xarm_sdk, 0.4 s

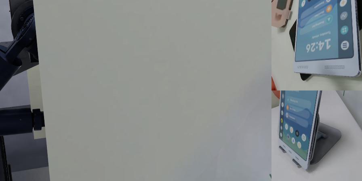R 312 -431 137, 94 -1 -34, -11 -95 -29, 92. L 319 331 67, 82 -23 -53, -57 -35 -74, 92. Camera -90 -1455 742, 28 88 -37, 95 -30 0
right.set_servo_cartesian([311.7, -430.7, 137.3, -139.5, -63.1, -44.2])
right.set_gripper_position(847)
left.set_servo_cartesian([319.0, 330.8, 66.7, -125.5, -24.5, -89.0])
left.set_gripper_position(850)

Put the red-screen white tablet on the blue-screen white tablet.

right.set_servo_cartesian([311.7, -432.4, 139.4, -139.3, -63.1, -44.3])
left.set_servo_cartesian([307.5, 323.3, 66.5, -125.9, -24.6, -88.8])
left.set_gripper_position(847)
